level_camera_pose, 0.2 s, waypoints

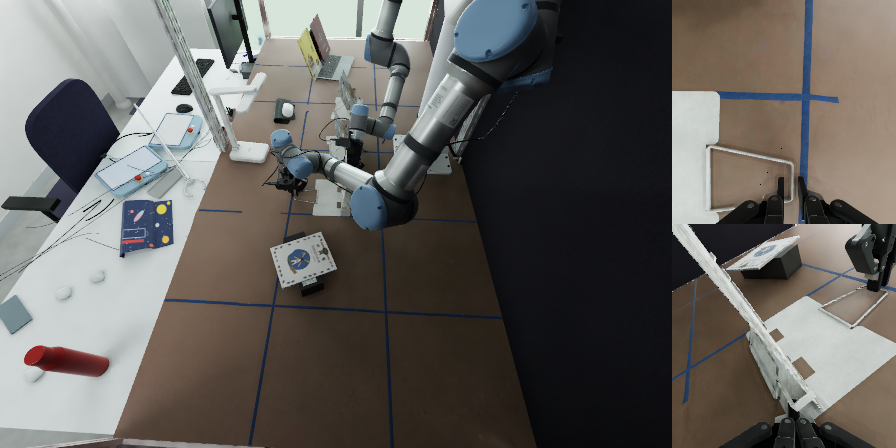R 55 990 894, -17 68 -72, -80 33 50, 0. L -187 990 812, 3 100 0, -100 3 3, 18. Camera 1008, 0 84 55, 100 0 0
R514748473483568428420533550000 L453747453503600500400503503018

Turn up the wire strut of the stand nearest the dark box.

R514749474483568429420533551000 L453748453503600500400503502018
